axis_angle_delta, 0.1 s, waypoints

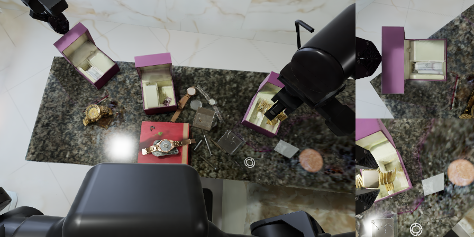R 354 -308 135, 7 -8 -99, -72 69 -10, 34. L 559 358 156, 0 0 -100, -80 60 0, 0. Camera 113 -52 761, 29 4 -96, 9 -100 -1

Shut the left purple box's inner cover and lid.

right position: 0.0 0.0 0.0; rotation: 0.90 -0.11 0.42 0.1; gripper: 2.8
left position: -0.9 -0.9 -0.3; rotation: 0.92 0.33 0.23 0.6
